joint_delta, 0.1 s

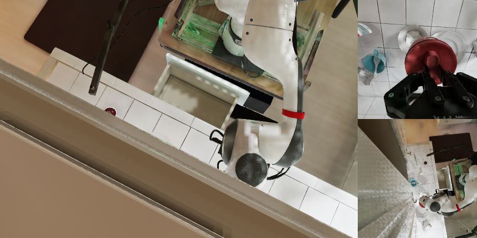R joints 18 4 -4 -109 -2 121 15, 596 142 234, 13 0 -99, 1 100 0, 24. Camera 707 41 1516, -20 -9 -98, -39 92 0

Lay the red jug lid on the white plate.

R518555512525489535547476
